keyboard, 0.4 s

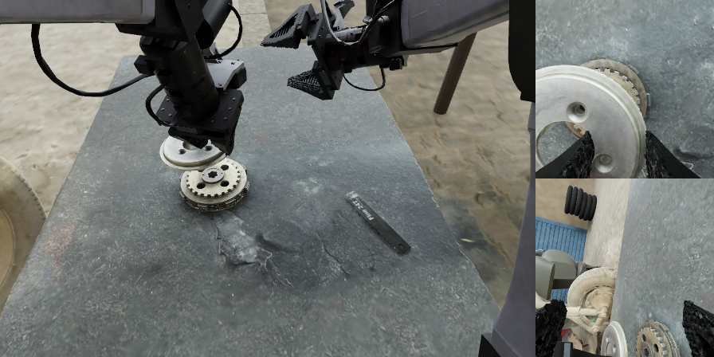R 16 282 555, -85 35 40, 44 88 16, 90. L -86 340 415, 12 96 26, 95 -3 -31, 39. Camera 444, -2 70 71, 100 3 0

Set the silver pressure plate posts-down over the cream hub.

L> d3 f9 w1 x39
